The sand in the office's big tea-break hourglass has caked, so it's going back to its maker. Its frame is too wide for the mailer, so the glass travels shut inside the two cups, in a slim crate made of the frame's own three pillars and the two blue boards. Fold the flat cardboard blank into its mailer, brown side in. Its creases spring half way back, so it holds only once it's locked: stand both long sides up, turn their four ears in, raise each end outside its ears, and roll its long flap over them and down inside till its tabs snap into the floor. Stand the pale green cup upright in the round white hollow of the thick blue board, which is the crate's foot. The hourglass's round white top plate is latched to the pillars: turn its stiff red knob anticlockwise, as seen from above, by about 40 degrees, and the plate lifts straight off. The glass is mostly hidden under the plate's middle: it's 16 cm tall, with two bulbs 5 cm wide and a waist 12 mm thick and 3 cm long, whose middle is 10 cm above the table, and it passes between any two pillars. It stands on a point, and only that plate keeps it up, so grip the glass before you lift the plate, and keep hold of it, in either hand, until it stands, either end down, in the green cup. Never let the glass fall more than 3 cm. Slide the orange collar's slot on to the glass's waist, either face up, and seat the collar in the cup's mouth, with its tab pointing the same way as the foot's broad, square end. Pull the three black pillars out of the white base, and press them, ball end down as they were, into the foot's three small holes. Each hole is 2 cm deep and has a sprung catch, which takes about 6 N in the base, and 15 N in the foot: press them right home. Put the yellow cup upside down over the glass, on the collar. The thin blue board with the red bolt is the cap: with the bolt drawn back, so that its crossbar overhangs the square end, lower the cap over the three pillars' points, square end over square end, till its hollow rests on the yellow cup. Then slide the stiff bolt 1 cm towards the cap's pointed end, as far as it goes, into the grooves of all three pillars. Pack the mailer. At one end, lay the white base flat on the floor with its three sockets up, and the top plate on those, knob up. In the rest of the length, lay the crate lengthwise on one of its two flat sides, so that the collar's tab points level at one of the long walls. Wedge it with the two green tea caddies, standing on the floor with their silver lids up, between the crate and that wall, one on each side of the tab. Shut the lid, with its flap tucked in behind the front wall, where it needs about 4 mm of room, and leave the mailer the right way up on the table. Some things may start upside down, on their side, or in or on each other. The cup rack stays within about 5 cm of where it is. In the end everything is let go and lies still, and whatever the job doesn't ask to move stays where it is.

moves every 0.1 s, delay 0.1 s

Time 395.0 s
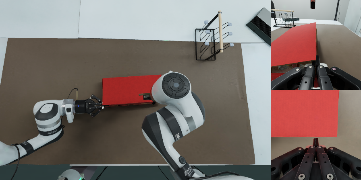C583 R526677260501600501600499507000e584589156 L468701251598521505506497400004e360606173

R474524504 L499496503500501495497
R477524504 L500495503500501495497
R478523504 L500495504500501495497
R481518503 L500495504500501495497
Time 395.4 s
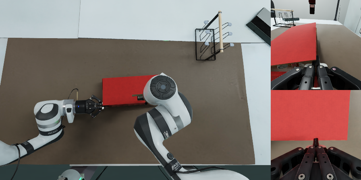C583 R522683260501600501600499507000e580591158 L468701251598521505506496400004e360607173

R485516503 L500495503499501495497
R487514502 L500495503498501495497
R489514502 L500495503497501495497
R489514502 L500495503496501495497
